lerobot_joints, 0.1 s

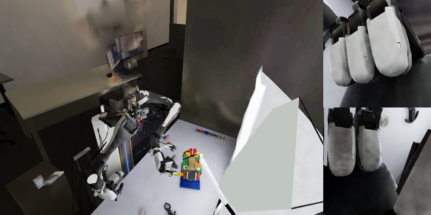R joints -140 -31 63 -13 76 88, 229 -344 191, 33 92 -19, -10 23 97, 54, tips 32 114 77, 35 35 82, 22 77 10, 38 76 -3, 52 74 -17. L joints 27 -100 57 -60 -48 -155, 453 -114 178, 66 13 -74, 37 -91 17, 28, tips 33 -96 74, 33 -41 76, 21 -71 12, 35 -70 -1, 51 -70 -13. Camera 782 -809 1092, -45 72 -53, 85 53 0
{"right_j1.pos": -140.1, "right_j2.pos": -31.0, "right_j3.pos": 62.7, "right_j4.pos": -13.2, "right_j5.pos": 76.5, "right_j6.pos": 87.9, "right_grip.pos": 56, "right_thumb_x.pos": 31.7, "right_thumb_y.pos": 113.6, "right_thumb_z.pos": 76.8, "right_index_x.pos": 34.7, "right_index_y.pos": 34.8, "right_index_z.pos": 82.4, "right_middle_x.pos": 22.3, "right_middle_y.pos": 77.3, "right_middle_z.pos": 9.7, "right_ring_x.pos": 38.2, "right_ring_y.pos": 75.7, "right_ring_z.pos": -3.1, "right_little_x.pos": 51.8, "right_little_y.pos": 74.1, "right_little_z.pos": -17.4, "left_j1.pos": 26.7, "left_j2.pos": -100.0, "left_j3.pos": 56.6, "left_j4.pos": -59.9, "left_j5.pos": -47.8, "left_j6.pos": -154.6, "left_grip.pos": 30, "left_thumb_x.pos": 32.7, "left_thumb_y.pos": -95.9, "left_thumb_z.pos": 74.3, "left_index_x.pos": 33.4, "left_index_y.pos": -41.0, "left_index_z.pos": 76.1, "left_middle_x.pos": 21.2, "left_middle_y.pos": -70.9, "left_middle_z.pos": 11.7, "left_ring_x.pos": 35.5, "left_ring_y.pos": -69.9, "left_ring_z.pos": -0.7, "left_little_x.pos": 51.1, "left_little_y.pos": -69.6, "left_little_z.pos": -12.6}

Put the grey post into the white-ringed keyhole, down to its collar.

{"right_j1.pos": -140.1, "right_j2.pos": -31.0, "right_j3.pos": 62.7, "right_j4.pos": -13.2, "right_j5.pos": 76.5, "right_j6.pos": 87.9, "right_grip.pos": 63, "right_thumb_x.pos": 31.7, "right_thumb_y.pos": 113.1, "right_thumb_z.pos": 76.8, "right_index_x.pos": 34.8, "right_index_y.pos": 35.5, "right_index_z.pos": 82.2, "right_middle_x.pos": 22.3, "right_middle_y.pos": 77.3, "right_middle_z.pos": 9.8, "right_ring_x.pos": 38.3, "right_ring_y.pos": 75.7, "right_ring_z.pos": -3.1, "right_little_x.pos": 51.8, "right_little_y.pos": 74.1, "right_little_z.pos": -17.4, "left_j1.pos": 27.0, "left_j2.pos": -100.5, "left_j3.pos": 56.7, "left_j4.pos": -60.5, "left_j5.pos": -48.1, "left_j6.pos": -152.5, "left_grip.pos": 36, "left_thumb_x.pos": 32.8, "left_thumb_y.pos": -95.0, "left_thumb_z.pos": 74.1, "left_index_x.pos": 33.4, "left_index_y.pos": -41.4, "left_index_z.pos": 76.0, "left_middle_x.pos": 21.3, "left_middle_y.pos": -70.9, "left_middle_z.pos": 11.7, "left_ring_x.pos": 35.5, "left_ring_y.pos": -69.9, "left_ring_z.pos": -0.6, "left_little_x.pos": 51.1, "left_little_y.pos": -69.6, "left_little_z.pos": -12.6}
